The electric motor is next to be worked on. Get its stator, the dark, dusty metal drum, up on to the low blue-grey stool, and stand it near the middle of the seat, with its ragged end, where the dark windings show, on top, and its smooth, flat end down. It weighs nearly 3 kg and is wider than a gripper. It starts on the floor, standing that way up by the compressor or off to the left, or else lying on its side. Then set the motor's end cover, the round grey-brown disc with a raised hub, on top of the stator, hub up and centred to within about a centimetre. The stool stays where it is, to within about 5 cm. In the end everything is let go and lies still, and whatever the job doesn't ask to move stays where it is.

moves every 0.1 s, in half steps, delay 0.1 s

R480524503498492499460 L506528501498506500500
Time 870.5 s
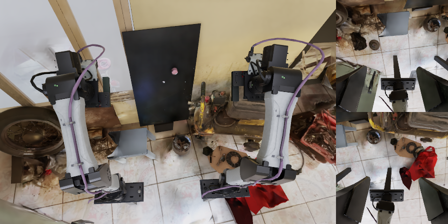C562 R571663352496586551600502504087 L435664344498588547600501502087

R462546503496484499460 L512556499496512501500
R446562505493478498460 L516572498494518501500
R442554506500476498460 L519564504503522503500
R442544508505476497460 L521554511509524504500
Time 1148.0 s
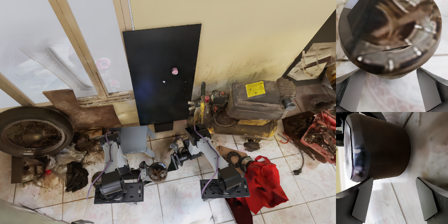C562 R503844327411541479526583549076 L475844315591540513512505401087

R505484470453508495500 L500512500493500504500
R504482474465506498500 L501510496493502504500
R504482474471506501500 L501510496495502503500
R502482475473504500500 L503508495497504503500
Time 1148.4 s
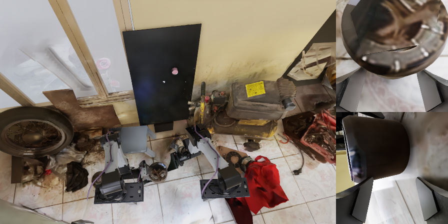C562 R503844326412541477531587537076 L475845316590541514514502401087

R503482477474504502500 L503508495
R503482477478504503500 L503508495
R502484481484502504500 L501506496
R503488485490500502500 L501502496
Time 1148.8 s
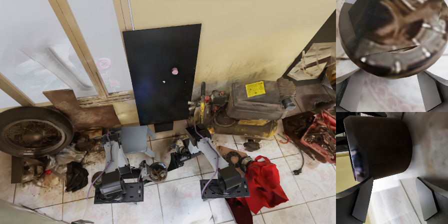C562 R504843324412540475532590529076 L475846316590542512513502401087

R502492489494500501500 L501500496
R502498493 L501500496
L501500496
L501498496
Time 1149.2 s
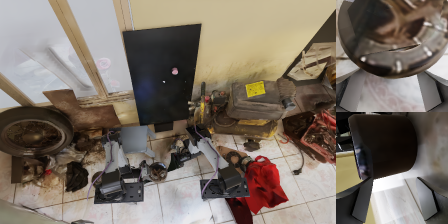C562 R503842323411538474531591526076 L475846316590542512512502401087

L501498496
R499502504 L501498496
R499502506 L501498496
R499502506 L501498496
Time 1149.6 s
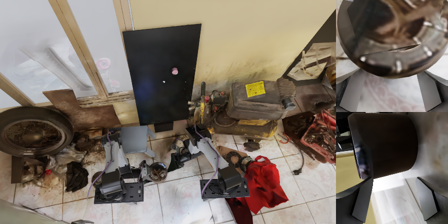C562 R504842323411538474531591526076 L475846316590542512512502401087

R499502506
R499502506
R499502506
R499502504
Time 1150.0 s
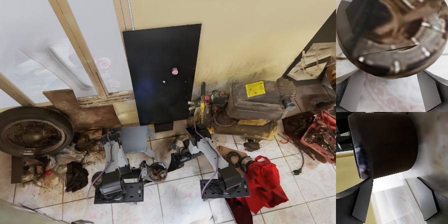C562 R504842323411538474531591526076 L475846315590542512512501401087

R492508502510492498500 L516484496508504492500
R485516497517486494500 L531470491516508482500
R478504493513484501500 L538454487520508473500
R470488489504484509500 L544438485522506464500
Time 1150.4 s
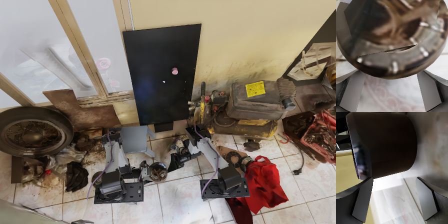C562 R503843322412539473531590529076 L476846315590542511509506401087

R462466505495492520500 L545432483519504460500
R451448520484496528500 L548426484518500456500
R444444524478498528500 L545428481513496460500
R436440526472500529500 L542428479511494462500
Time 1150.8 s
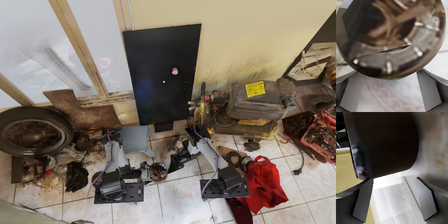C562 R504843320412538471531592525075 L476846316591541510506512401087

R422428519472488536512 L539430474508490463500
R407418514477478541512 L538432470504488464500
R390410514485468547509 L534436469497486464500
R379406511487464548500 L533438467495488462500
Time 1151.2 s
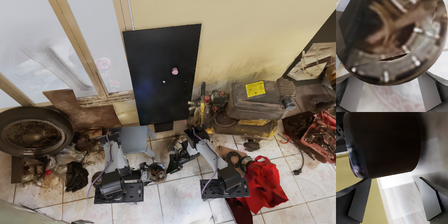C562 R500840319411530467527595514084 L474845315589542515509516402087

R384426516501468539500 L532442470491486463500
R500500500500500500500 L500500500500500500500
R500500500 L500500500
R518508500 L516496496
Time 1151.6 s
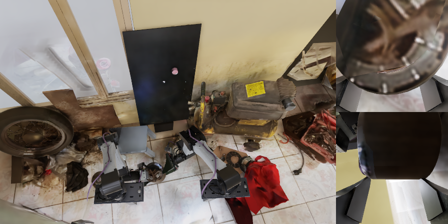C562 R496836317410522461520598509086 L472845315588544517511516402087

R517504502 L518492498
R513502501 L516488500502498493500
R509500502 L513488495501498494500
R503500505 L511488493501496494500
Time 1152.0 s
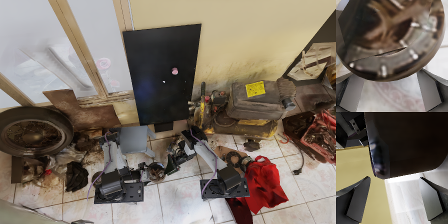C562 R498836316410522461520597510086 L473846316588545516510517402087

R499500506 L511488493501498494500
R500500508 L511488493501498494500
R498498509 L511488493501498494500
R498498511 L511488493500498492500
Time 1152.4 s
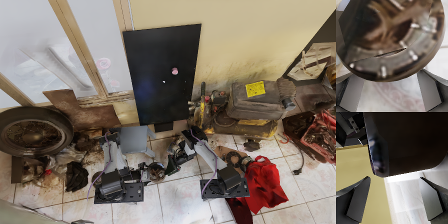C562 R499837315411523461520597510086 L473846316587546517510517402087

R497498511 L511490493500498492500
R497498511 L509490494498500492500
R495496512 L509490494498500492500
R496496509 L509490494498500492500
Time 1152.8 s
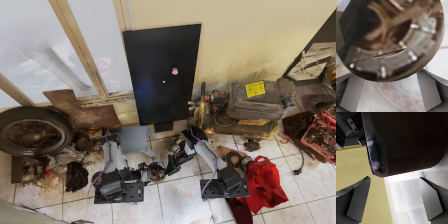C562 R499837316411523461521597510086 L473845316587545518511518402087

R496496507 L509490494498500492500
R497498505 L509490494498500492500
L507492494499500494500
L505494495
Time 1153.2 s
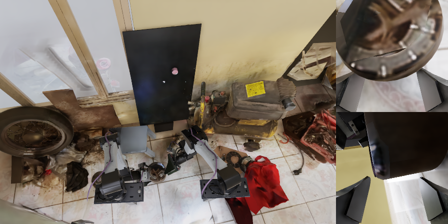C562 R498836317411523461521597511086 L474845315588544518511518402087

L503496495
L503498495
L501500496
hold
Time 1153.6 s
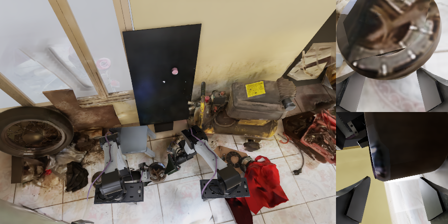C562 R498836317411523461521597511086 L474844315589542518512517402087

L499502496
L499504496
L499504496
R515504503515500503500 L495504497
R528506506526502506500 L491504498500500502500
R530506505528502504500 L491504498
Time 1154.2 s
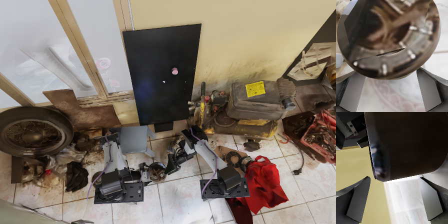C562 R499837318410524463520597515086 L474844315589541518511518402087

R526514504524502498490 L494508499492500500500
R518522498518500491490 L498512499485502499500
R516526496518500489493 L498514500481502498500
R513526501516500490500 L498516500480504501500
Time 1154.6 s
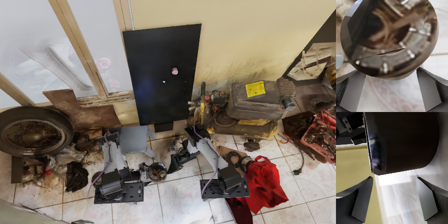C562 R502838318410528466522595521077 L475843315591539518512516402087

R512524505514502490500 L498516500478506501500
R509524504512504489500 L500518502476506504500
R509524502509504487500 L499518504474506504500
R507522504507504488500 L499520504476506504500
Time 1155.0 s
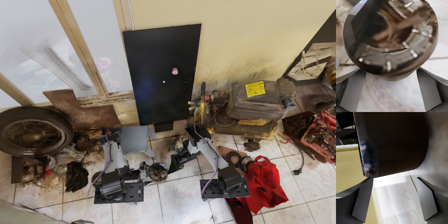C562 R504841318412535469528593525076 L477843315593535513511508401087

R503516503506504492500 L495520503479504507500
R501512504507502494500 L493520504483504508500
R499510504507500496500 L491520504488504509500
R499510504506500499500 L491520504488504509500
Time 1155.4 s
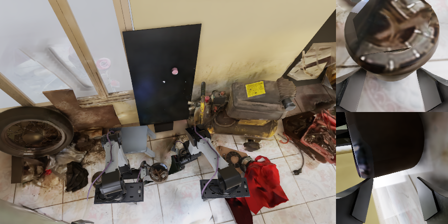C562 R505842318412538470531592524076 L477843315593534511511504401087

R499508504506500499500 L491520504488504509500
R497508505506500499500 L491520504490504511500
R497508505506500499500 L491520504490504511500
R499508504506500499500 L491520504490504511500
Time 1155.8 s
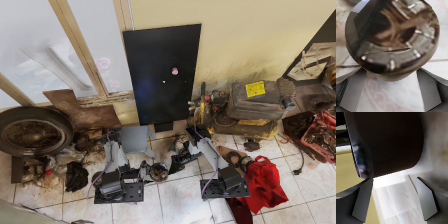C562 R505842318412538470531592524076 L477843315593534511510503401087

R499508504506500499500 L491520504490504511500
R499506504506500499500 L491520504490504511500
R497506505506500501500 L491520504490504511500
R499506504 L491520504490504511500
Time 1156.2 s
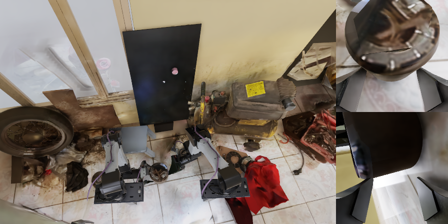C562 R505842318413539470532592524076 L477843315593534511510503401087

R499504504 L491520504490504511500
R499504504 L491520504490504511500
R499504502 L491520504490504511500
R499504502 L491520504490504511500
R499504502 L491520504490504511500
R499504502 L491520504490504511500
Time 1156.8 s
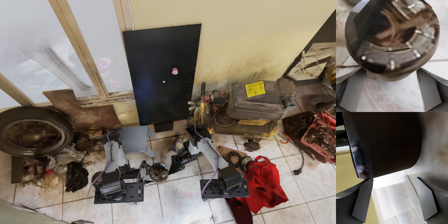C562 R505843319413539471532591524076 L477843315593534511510503401087

R499504504 L491520504490504511500
R499504504 L491520504490504511500
R499504504 L491520504490504511500
R500504500 L492516502492508508500
R502502500500500502500 L492512500492512508500
R502502500 L494518499490510511500
R503502497 L494524499491510514500
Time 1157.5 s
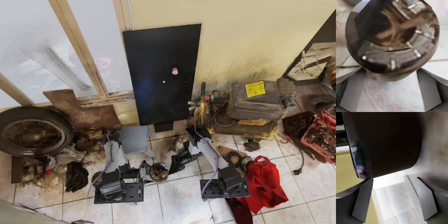C562 R505843319413539471532591525076 L477842315594534510510502400087

R503504495 L496530499490508517500
R503504495 L496532499490508519500
R501502496 L494532499492506518500
R499502496 L491532498492506518500
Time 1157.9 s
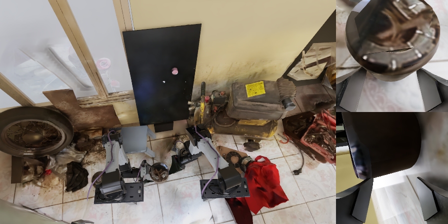C562 R506843319413539471532591525076 L478843315594534509509501400087

R499502494 L491532496494506518500
R499502496 L491532496494506518500
R499502494 L491532496494506518500
R499502494 L489530497494506518500
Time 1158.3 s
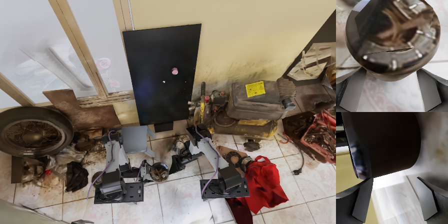C562 R506843319412539471533591525076 L478843315594534509509500400087

R499502494 L489530497496508517500
R499502494 L489530497496508517500
R499502494 L491530496496508517500
R499502494 L489530497496508517500
R499502494 L489530497496508517500
R499502494 L491530496496508517500
R499502494 L489530497496508517500
R501502496 L485528497496508517500
R503502497 L479524499496508517500
R505502497 L477522497496508517500
R503502497 L479526497494508518500
R503502495 L481530498494506516500
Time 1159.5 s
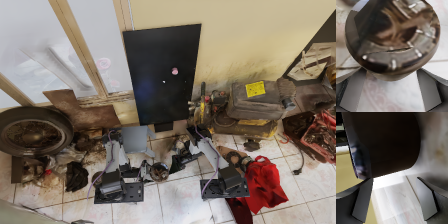C562 R506843319412539471532591526076 L478843315594534508508501400087

R502500493 L485530499492506516500
R502500493 L489530498492506516500
R502500493 L489530498494506518500
R502500493 L489530498494506518500
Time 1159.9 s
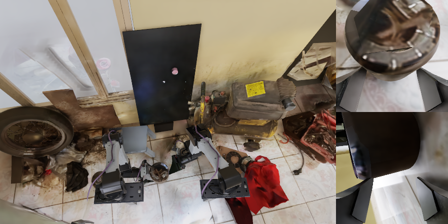C562 R506843320413539471532591527076 L478843315594534508509500400087

R502500491 L489530498494506518500
R502500491 L487530499496506517500
R502500491 L487530499496506517500
R502500491 L487530497496506517500
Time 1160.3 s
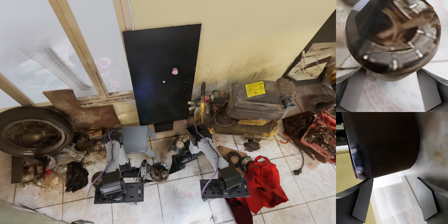C562 R506843320413539471532591527076 L478843315594534508509499400087

R502500491 L487530499496506517500
R502498489 L487530499496506517500
R502498489 L487530499496506517500
R502498489 L487530499496506517500
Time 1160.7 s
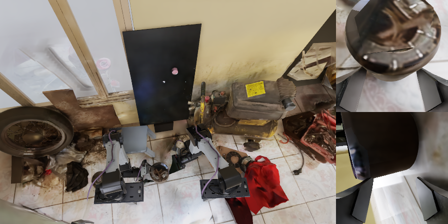C562 R506843320412539471531591527076 L478843315594534508508499400087

R502498489 L487530499496506517500
R502498489 L487530499496506517500
R502498489 L487530499496506517500
R506496490 L481528496496500517500
R510494491 L474528496496496517500
R515492492 L470526495496490517500
R516494490 L468526495496490517500
R516494490 L467528498496490517500
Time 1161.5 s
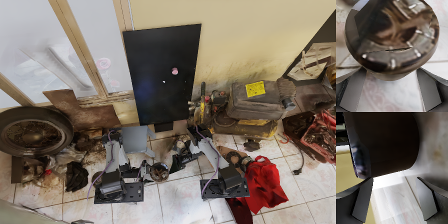C562 R507843320412538472530591527076 L477842314594534510512497401087

R516496488 L462532505500490518500
R514496488 L465532508500494518500
R510496491 L467532510503496520500
R508496492 L472532511503502520500
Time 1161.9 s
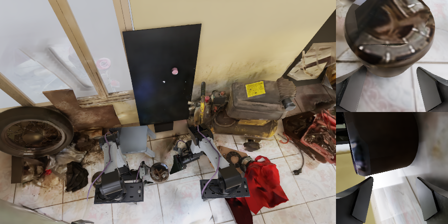C562 R508843320412537472530591527076 L476842313593533514517495402087

R506496492 L472532513503502520500
R506496492 L473534515505502519500
R507496494 L471534515505502519500
R505496495 L473532515505502519500
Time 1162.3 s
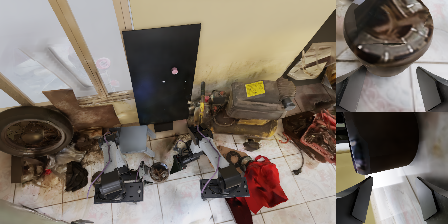C562 R508843319412537471530592527076 L476842312593534514517494402087

R503496497 L476532512505504519500
L483526508504506516500
R499498504 L485520508505504513500
R499498506 L490514509504502509500
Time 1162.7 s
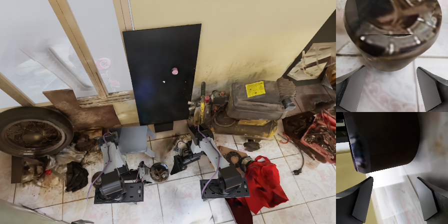C562 R509843318412537471531592525076 L474845314591539514516496401087

R499498506 L495506503
R500498508
R498498509
R498500509
